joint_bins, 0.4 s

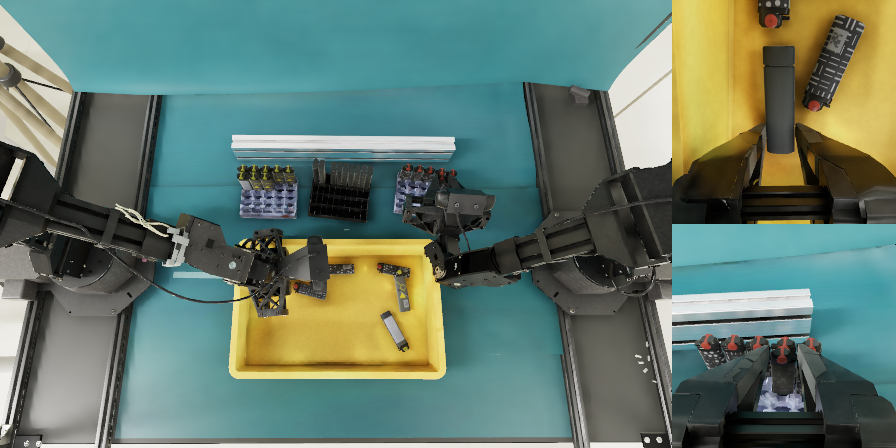R joints 9 20 42 -70 80 153, 150 -191 80, 95 -7 -29, -8 -100 -1, 21. L joints -8 8 38 13 33 -23, -25 115 17, 9 -22 -97, -99 -9 -7, 21. Camera -158 24 806, 29 -1 -96, 0 -100 1

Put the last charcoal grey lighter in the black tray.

133 123 128 133 132 124 118 128 122 125 126 135 131 15
